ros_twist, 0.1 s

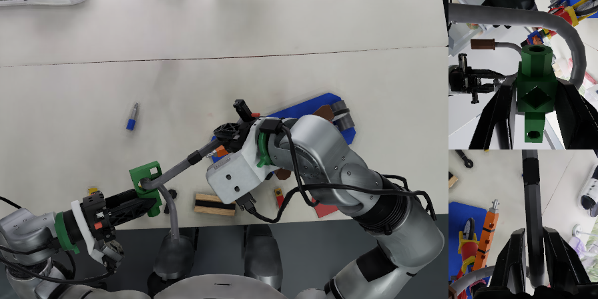R 274 5 325, 20 58 -79, 62 55 56, 12. L 184 121 271, 39 -88 -28, 39 43 -81, 26. Camera 176 -7 862, 15 2 -99, 3 -100 -1

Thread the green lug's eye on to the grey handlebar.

right_twist: {linear: {x: 0.010, y: 0.039, z: -0.026}, angular: {x: -0.12, y: -0.24, z: 0.11}}
right_gripper: {position: 0.000}
left_twist: {linear: {x: 0.011, y: 0.017, z: -0.037}, angular: {x: 0.35, y: 0.20, z: 0.14}}
left_gripper: {position: 0.000}
